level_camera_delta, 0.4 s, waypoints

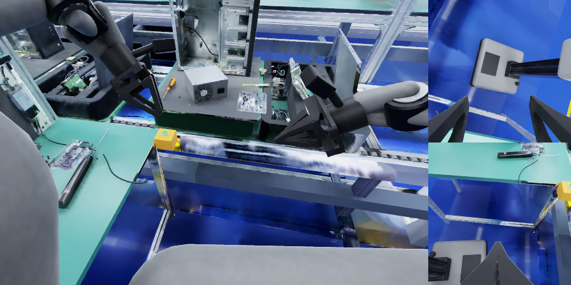R 130 282 294, -83 55 5, 6 1 100, 0. L -121 266 373, 53 81 -25, 21 -41 -89, 60. Base. Camera 507, 0 70 71, 100 0 0

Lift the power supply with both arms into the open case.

R500500500500500500500 L500500500499500500500 B519500500
